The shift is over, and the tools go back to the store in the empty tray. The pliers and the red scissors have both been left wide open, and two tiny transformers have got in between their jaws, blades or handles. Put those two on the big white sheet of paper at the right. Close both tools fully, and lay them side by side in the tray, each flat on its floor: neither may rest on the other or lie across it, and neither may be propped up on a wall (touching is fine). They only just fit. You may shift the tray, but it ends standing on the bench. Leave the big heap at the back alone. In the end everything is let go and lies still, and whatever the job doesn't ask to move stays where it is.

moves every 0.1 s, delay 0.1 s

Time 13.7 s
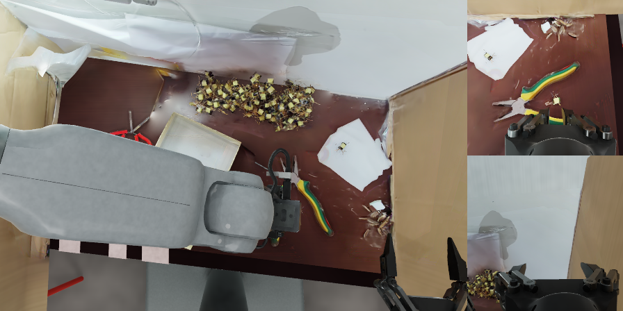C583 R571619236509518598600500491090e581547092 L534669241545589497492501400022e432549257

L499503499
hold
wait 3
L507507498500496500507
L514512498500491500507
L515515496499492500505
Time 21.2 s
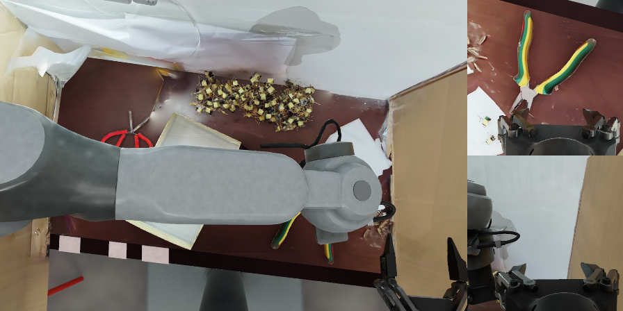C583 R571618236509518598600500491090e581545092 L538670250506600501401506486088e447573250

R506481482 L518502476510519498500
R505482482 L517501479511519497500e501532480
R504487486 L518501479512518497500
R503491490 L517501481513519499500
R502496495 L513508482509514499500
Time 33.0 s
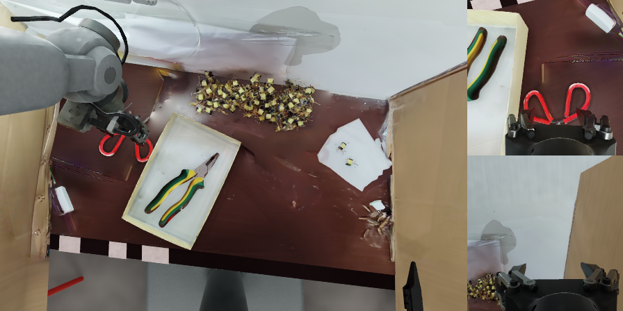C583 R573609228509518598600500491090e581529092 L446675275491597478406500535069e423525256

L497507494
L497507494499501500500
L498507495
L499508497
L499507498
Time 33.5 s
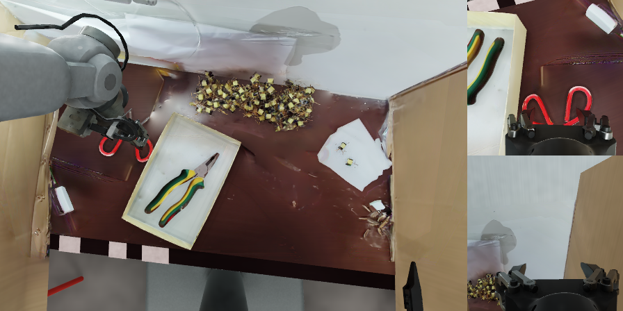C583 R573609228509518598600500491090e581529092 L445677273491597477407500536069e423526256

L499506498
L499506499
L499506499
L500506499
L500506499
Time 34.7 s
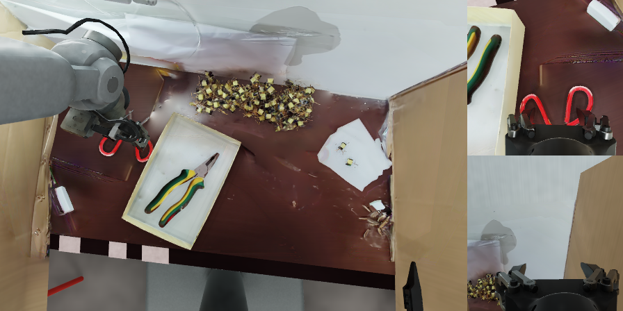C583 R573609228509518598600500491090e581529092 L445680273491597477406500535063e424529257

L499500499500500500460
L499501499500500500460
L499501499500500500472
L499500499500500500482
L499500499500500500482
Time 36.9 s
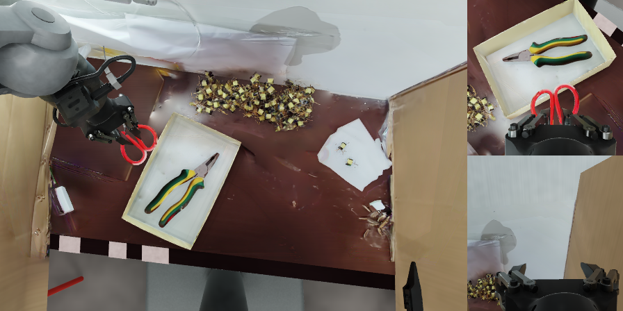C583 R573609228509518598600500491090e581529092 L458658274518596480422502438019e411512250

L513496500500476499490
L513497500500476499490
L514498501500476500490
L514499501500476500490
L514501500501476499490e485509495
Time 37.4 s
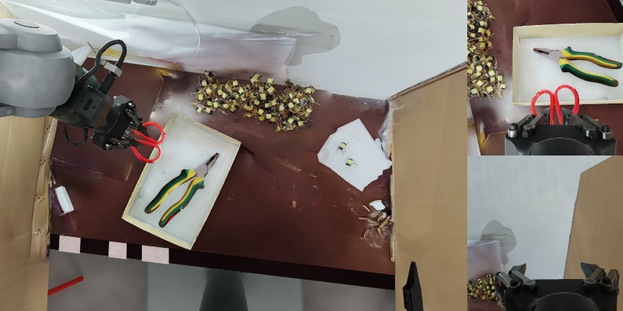C583 R573609228509518598600500491090e581529092 L463657275525596490458501409019e406513247

L513502498500476500490e484512495
L514502497499476500490
L515502499500476499490
L513503499500476500490
L514503498499476500490
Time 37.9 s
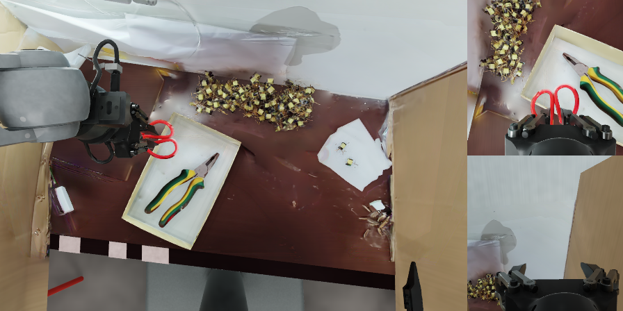C583 R573609228509518598600500491090e581529092 L467659276526597503504501400019e400519245

L516503499499476499490
L515504499499476500490e507506505
L515503499499476500490e513502508
L514502500500477501490
L515503500500476500490
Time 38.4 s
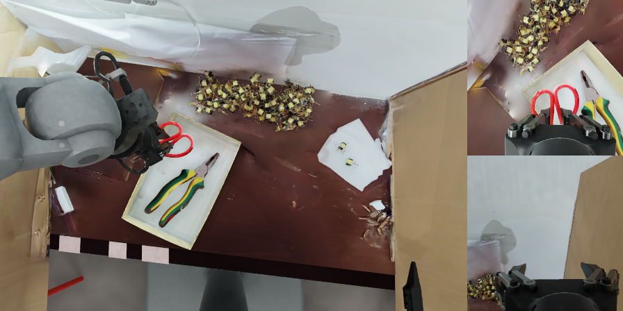C583 R573609228509518598600500491090e581529092 L472661277521597512549500413019e400524247

L518502497500480499490e515503509
L517500499500483499490e521496511
L508499502501491501490
L503499503
L503499502
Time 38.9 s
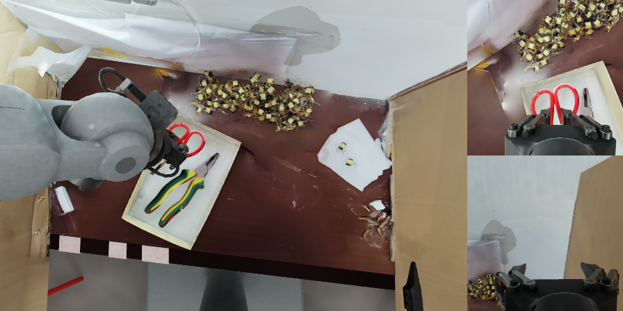C583 R573609228509518598600500491090e581529092 L477662276516597518572500431019e405526250

L503499501
L502499501
L502499501
L502499501
hold
hold
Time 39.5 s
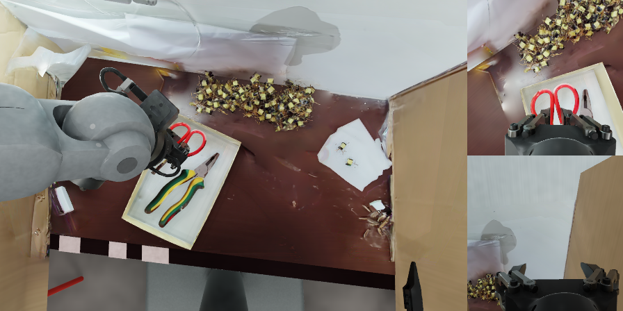C583 R573609228509518598600500491090e581529092 L478661276517597518572500431019e406527250

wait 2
L501514500500501500490
L502528500
L499533498
L497531499e514515507
L498523500e513509506
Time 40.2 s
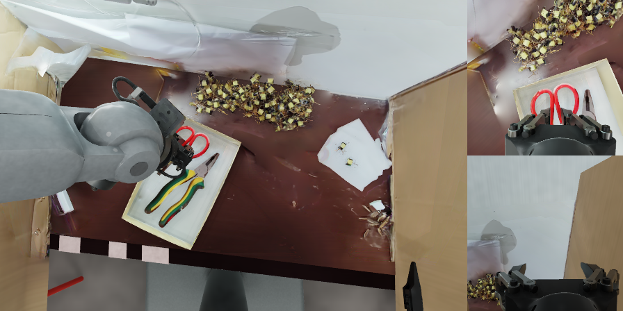C583 R573609228509518598600500491090e581529092 L479671277517597518572500430019e409533252

L497516500
L497510501
L498508500
L499505500499501500514
L499503499499501500510
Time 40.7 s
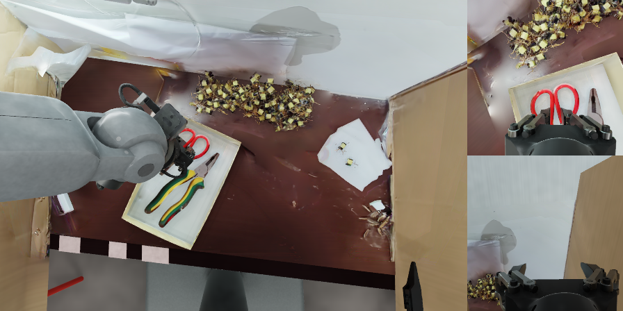C583 R573609228509518598600500491090e581529092 L479677277517597518572500430019e412536253

L498501499500500500508
L498501499
L497501499
L498501499
L498501499
L498501499
L498501499
L498501499
L498501499
L499483499
L499464499
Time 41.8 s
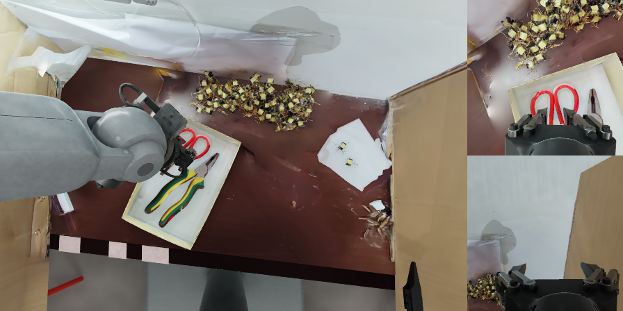C583 R573609228509518598600500491090e581529092 L478677276517597517572500430027e411535253

L505448497
L509443491
L512455482500501499540e498463494
L513467479501501499540e504470497
L508479483501501500540
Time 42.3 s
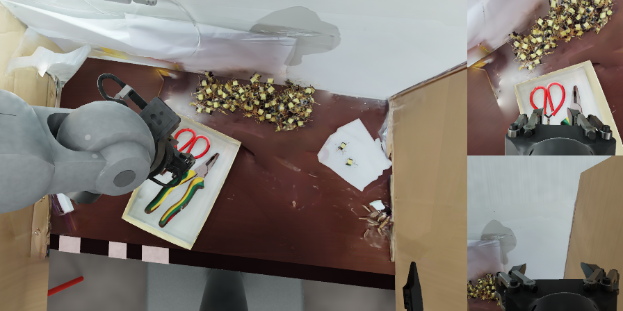C583 R573609228509518598600500491090e581529092 L480656271517597517572500431049e407520250

L506486488500501500531
L505492496500501499519
L504495500501501499509
L503496502e503495500
L503497502
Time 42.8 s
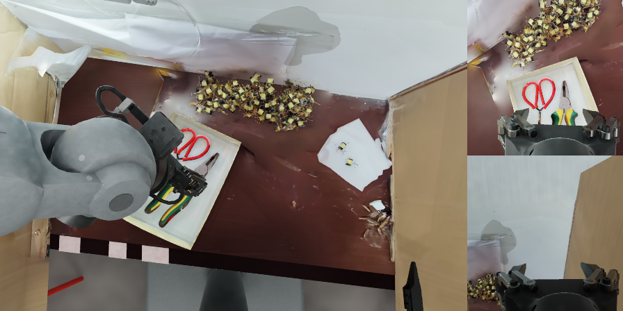C583 R573609228509518598600500491090e581529092 L481651266517597517572500430088e408515249

L503497502
L503498501
L502498501
L502498501
L502499501
hold
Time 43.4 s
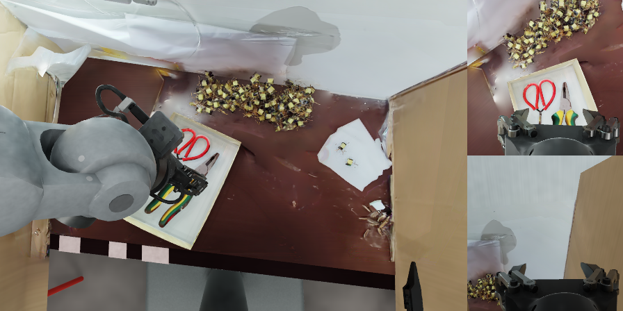C583 R573609228509518598600500491090e581529092 L481651267517597518571500430088e408514249

hold
hold
hold
hold
hold
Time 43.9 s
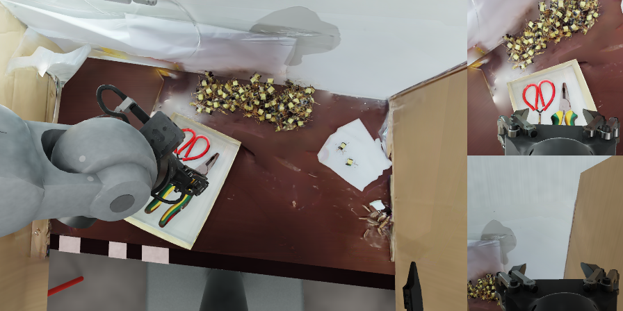C583 R573609228509518598600500491090e581529092 L481651267517597518571500430088e408514249

hold
hold
hold
hold
hold
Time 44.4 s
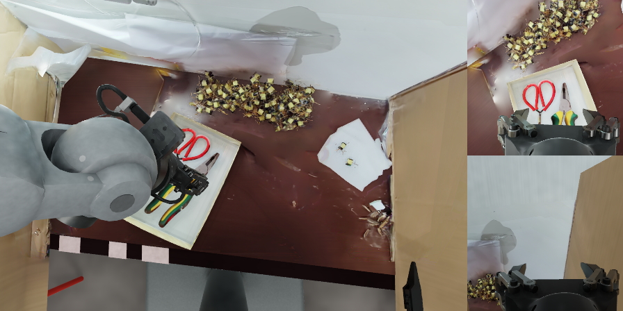C583 R573609228509518598600500491090e581529092 L482651267517597518571500430088e408514249

hold
hold
hold
hold
hold
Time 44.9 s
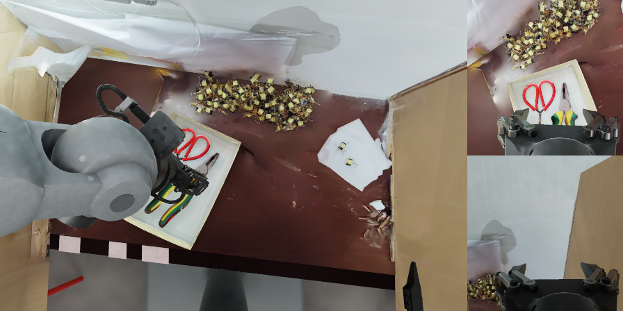C583 R573609228509518598600500491090e581529092 L482651267517597518571500430088e408514249

done
